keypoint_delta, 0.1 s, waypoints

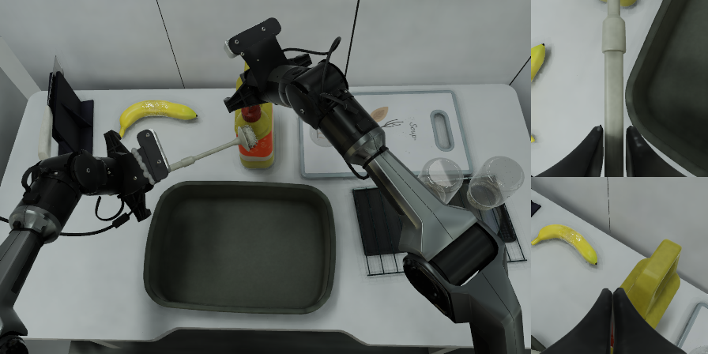R -57 584 488, -46 63 63, 81 0 58, 0. L -240 696 367, 21 87 44, 38 35 -86, 15. Camera 869, -4 89 46, 100 5 0

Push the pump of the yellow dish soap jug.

R501502500501500500501500500 L500500499494495513505505488
